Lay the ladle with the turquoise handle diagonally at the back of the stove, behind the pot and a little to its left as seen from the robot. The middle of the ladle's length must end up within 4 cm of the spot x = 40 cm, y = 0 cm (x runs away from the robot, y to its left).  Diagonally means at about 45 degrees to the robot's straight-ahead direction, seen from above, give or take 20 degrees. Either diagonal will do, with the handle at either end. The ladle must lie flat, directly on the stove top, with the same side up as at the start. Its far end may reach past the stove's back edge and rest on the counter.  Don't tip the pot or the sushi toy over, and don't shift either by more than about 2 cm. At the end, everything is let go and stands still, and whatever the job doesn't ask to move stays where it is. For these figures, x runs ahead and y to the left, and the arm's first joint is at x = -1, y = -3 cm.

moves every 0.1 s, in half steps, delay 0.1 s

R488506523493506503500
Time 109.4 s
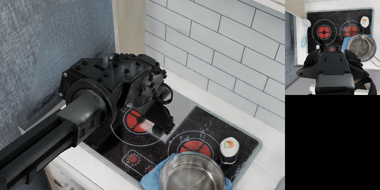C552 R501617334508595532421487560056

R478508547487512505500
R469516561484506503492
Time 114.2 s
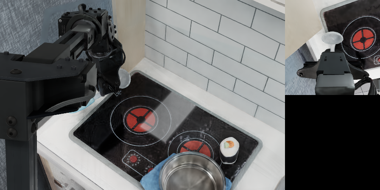C552 R484644367499600499441501581012

R504490499
R502490502
R502490502
R502492500
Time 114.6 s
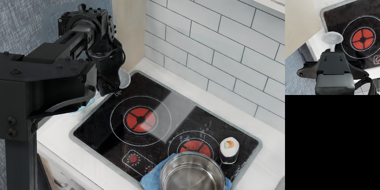C552 R484643367499600498441501581012

R502494500
hold
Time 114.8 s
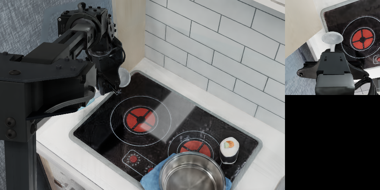C552 R484643367499600499441500581012

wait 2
R521498494500510500508
R544498488500522500500
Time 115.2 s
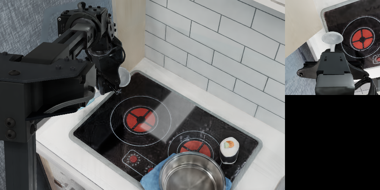C552 R484642367499600499441500580012

R566498482500526500500
R578498479500526500500
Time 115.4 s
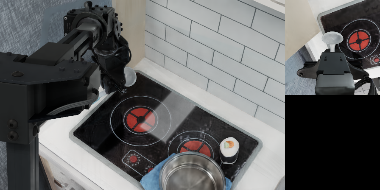C552 R488642366499600500445500584012

R565500480500522500500
R565502480500522500500
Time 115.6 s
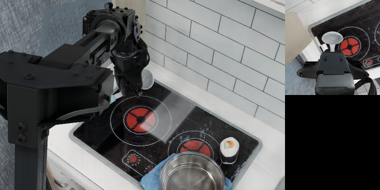C552 R495641364499600500452500588012

R571502478500522500500
R565504478500522500500
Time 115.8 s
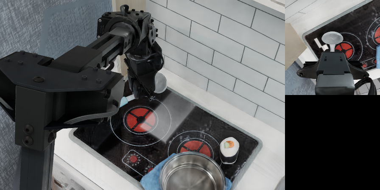C552 R501641363499600500457500590012

R567506479500522500500
R571508478500522500500
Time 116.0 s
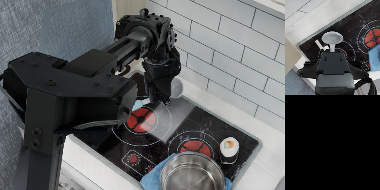C552 R507641360499600500464500593012

R563512480498520500500
R562512482500520500500
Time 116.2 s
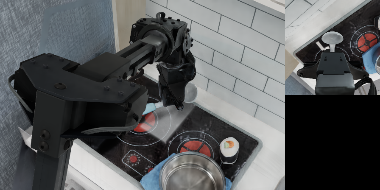C552 R515641358500600501471499596012

R558520483498518502500
R550520484498518502500
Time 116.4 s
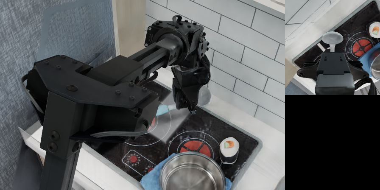C552 R519641357500600501475499597012

R544518488498516500500
R527512491498508500500
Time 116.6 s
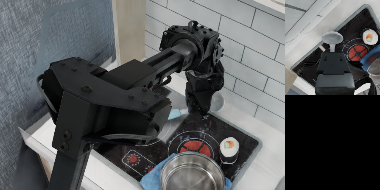C552 R523643356500600500480499598012

R517516495500510500500
R515522495500514500500
